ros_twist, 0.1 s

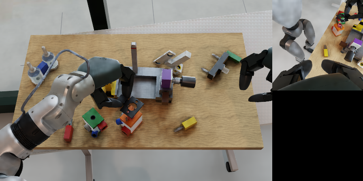R 277 -199 262, -31 63 -71, 89 46 3, 17, tips -25 65 123, -23 89 119, -53 37 50. L 293 54 196, -37 -45 -82, 78 -63 0, 15, tips 16 70 117, 19 92 115, 49 35 46. Camera 1 3 803, 46 3 -89, 1 -100 -3

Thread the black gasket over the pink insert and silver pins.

right_twist: {linear: {x: -0.001, y: -0.023, z: -0.016}, angular: {x: -0.15, y: 0.23, z: -0.20}}
right_gripper: {position: 0.024}
right_thumb: {thumb_x: 0.000, thumb_y: 0.000, thumb_z: 0.000}
right_index: {index_x: 0.000, index_y: 0.000, index_z: 0.000}
right_middle: {middle_x: 0.000, middle_y: 0.000, middle_z: 0.000}
left_twist: {linear: {x: -0.001, y: 0.000, z: -0.054}, angular: {x: 0.07, y: -0.06, z: -0.03}}
left_gripper: {position: 0.000}
left_thumb: {thumb_x: 0.000, thumb_y: 0.000, thumb_z: 0.000}
left_index: {index_x: 0.000, index_y: 0.000, index_z: 0.000}
left_middle: {middle_x: 0.000, middle_y: 0.000, middle_z: 0.000}
